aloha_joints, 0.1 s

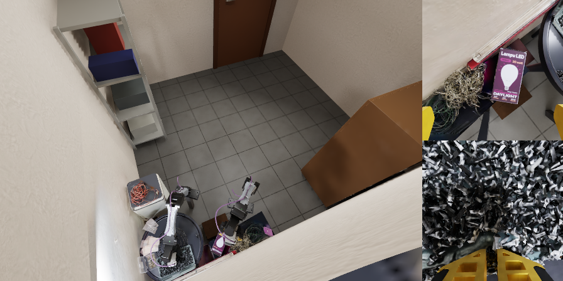R joints 6 119 87 -42 -4 -14, 454 -175 39, 28 9 -95, 34 -94 1, 4. L joints -16 79 98 -83 -7 -13, 281 172 297, 46 0 -89, -1 -100 0, 93. Camera 448 92 1635, -52 -13 -85, -24 97 0
[-0.277, 1.373, 1.713, -1.444, -0.123, -0.232, 1.00, 0.103, 2.077, 1.527, -0.725, -0.062, -0.241, 0.05]

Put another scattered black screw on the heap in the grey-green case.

[-0.277, 1.373, 1.713, -1.444, -0.123, -0.232, 1.00, 0.114, 2.086, 1.514, -0.657, -0.085, -0.252, 0.00]
